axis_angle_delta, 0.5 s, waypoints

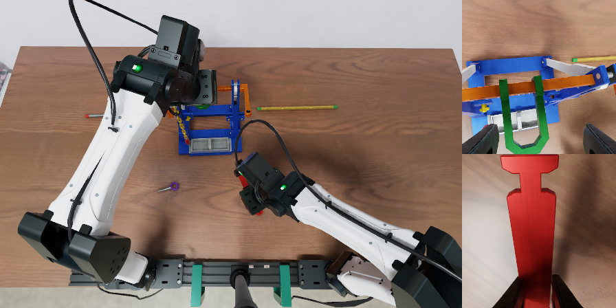R 206 -33 62, 17 23 -96, 52 -85 -11, 19. L 407 96 264, 48 -24 -84, -7 -97 23, 60. Camera 60 34 796, 34 -1 -94, 0 -100 1

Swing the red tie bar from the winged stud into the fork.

right position: 7.8 -1.1 4.9; rotation: 0.44 -0.36 -0.82 38.8; gripper: 0.0
left position: 0.0 0.0 0.0; rotation: -0.52 -0.85 -0.05 0.1; gripper: 6.0
